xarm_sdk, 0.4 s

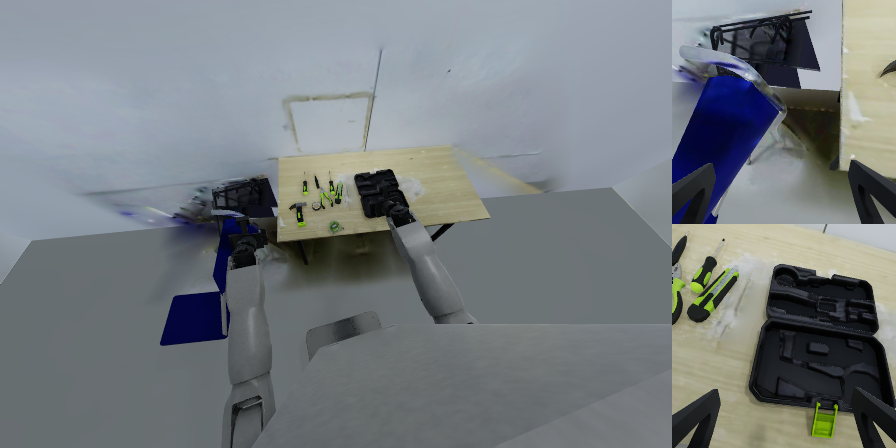R 600 -286 198, 78 -8 -62, 3 -99 16, 89. L 592 301 186, 77 11 -63, 1 -99 -16, 89. Base. Head -15 62. Camera 172 41 911, 45 -12 -88, -26 -97 0
right.set_servo_cartesian([600.0, -286.2, 197.9, 165.9, -50.5, 12.5])
right.set_gripper_position(843)
left.set_servo_cartesian([592.3, 301.2, 186.3, -165.7, -49.4, -10.1])
left.set_gripper_position(841)
base.move(0.0, 0.0, 0.0)
head.move(-15.1, 61.7)

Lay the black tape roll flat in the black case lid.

right.set_servo_cartesian([600.2, -286.2, 198.1, 165.9, -50.4, 12.5])
left.set_servo_cartesian([592.4, 301.2, 186.3, -165.7, -49.3, -10.1])
left.set_gripper_position(840)
base.move(19.0, 5.1, 0.9)
